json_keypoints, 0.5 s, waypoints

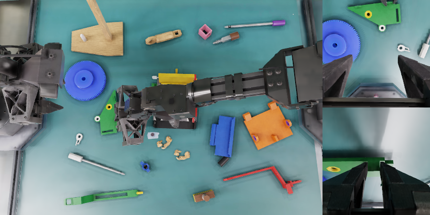R -24 147 26, -7 48 -87, -99 -13 1, 13. L 5 240 223, 0 -33 -95, -100 -1 1, 51. Camera -156 -7 792, 22 4 -97, 0 -100 -5
{"right": {"points": [-16.0, 89.1, 131.4, -7.6, 148.9, 26.3, -40.8, 144.5, 26.5]}, "left": {"points": [5.9, 278.7, 336.2, -29.9, 239.5, 222.9, 40.8, 239.9, 222.5]}}

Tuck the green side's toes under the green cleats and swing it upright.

{"right": {"points": [-15.6, 89.6, 157.3, -13.5, 150.7, 53.5, -33.4, 148.2, 53.5]}, "left": {"points": [5.7, 278.7, 336.4, -29.8, 239.5, 223.1, 40.2, 239.9, 222.6]}}
